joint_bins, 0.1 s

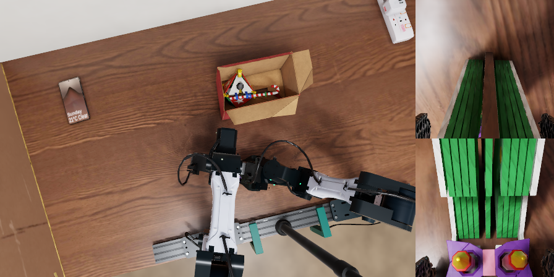R joints 58 106 33 33 -9 -8, 198 103 18, 27 70 -66, 94 -35 1, 70. L joints -21 85 55 -60 0 -88, 226 172 86, 0 0 -100, 93 -36 1, 69. Camera 209 220 1043, 12 -3 -99, -23 -97 0

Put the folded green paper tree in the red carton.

127 121 123 126 128 128 192 129 126 135 123 128 129 192
